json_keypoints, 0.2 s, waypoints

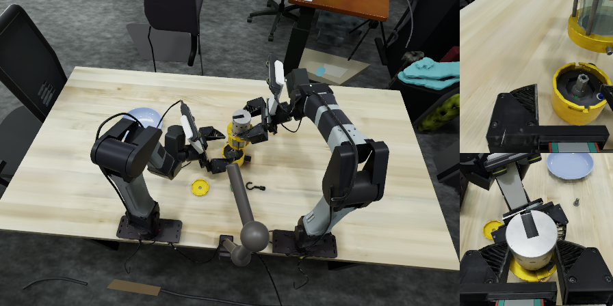R 294 -12 218, -6 87 -48, 100 5 -3, 56. L 301 28 68, 43 -86 -29, -90 -43 -5, 89. Camera -170 -8 846, 50 3 -87, 9 -100 2
{"right": {"points": [300.9, -116.9, 275.9, 256.0, -13.8, 219.2, 331.8, -10.1, 216.8]}, "left": {"points": [250.3, 131.0, 102.4, 252.2, 4.5, 65.3, 350.7, 51.7, 70.5]}}

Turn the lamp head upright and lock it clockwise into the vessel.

{"right": {"points": [292.3, -105.0, 274.0, 265.7, -3.4, 213.3, 300.3, 1.8, 217.1]}, "left": {"points": [235.4, 129.3, 86.9, 232.7, 4.2, 45.6, 331.6, 49.3, 45.6]}}
